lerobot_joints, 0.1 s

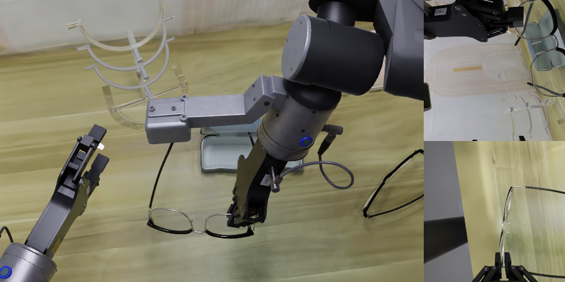R joints 91 39 -100 -106 75 64 35, 286 -16 187, -29 34 -90, 92 -17 -36, 5. L joints 37 47 3 -132 63 -2 -3, 376 136 235, 85 -51 -15, -7 17 -98, 63. Camera 110 41 850, 39 -6 -92, -16 -99 0
{"right_j1.pos": 90.6, "right_j2.pos": 39.1, "right_j3.pos": -99.6, "right_j4.pos": -106.1, "right_j5.pos": 75.4, "right_j6.pos": 64.2, "right_j7.pos": 35.0, "right_grip.pos": 7, "left_j1.pos": 36.8, "left_j2.pos": 47.1, "left_j3.pos": 3.0, "left_j4.pos": -131.6, "left_j5.pos": 62.8, "left_j6.pos": -1.5, "left_j7.pos": -2.8, "left_grip.pos": 90}

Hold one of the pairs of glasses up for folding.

{"right_j1.pos": 90.5, "right_j2.pos": 43.3, "right_j3.pos": -97.2, "right_j4.pos": -108.6, "right_j5.pos": 82.4, "right_j6.pos": 68.2, "right_j7.pos": 28.5, "right_grip.pos": 0, "left_j1.pos": 35.7, "left_j2.pos": 47.7, "left_j3.pos": 9.9, "left_j4.pos": -130.7, "left_j5.pos": 80.8, "left_j6.pos": 2.3, "left_j7.pos": 2.1, "left_grip.pos": 92}
